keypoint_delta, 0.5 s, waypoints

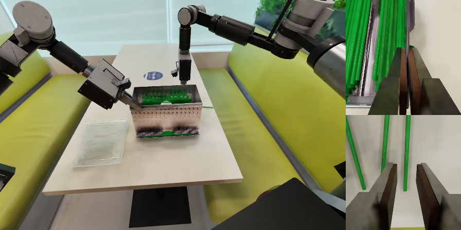R 42 391 665, 0 100 0, -1 0 100, 15. L -115 314 424, 67 74 4, 6 0 -100, 2. Base. Head -27 40. Camera 469, -1 64 77, 100 1 0

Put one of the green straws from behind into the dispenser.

R502564502501499503502500494 L500500500500500505501500496 B500500500 E500500
